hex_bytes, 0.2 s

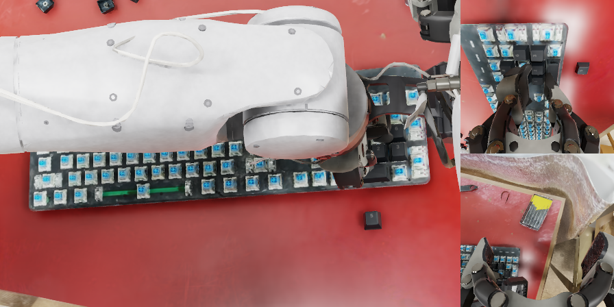R 71 654 345, -4 57 82, 100 -2 6, 121. L -47 813 239, 14 99 7, 2 7 -100, 16. Camera 848, -21 94 28, 98 22 0

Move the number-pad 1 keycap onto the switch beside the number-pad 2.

8008008008008008000008128007CC800800800C9D
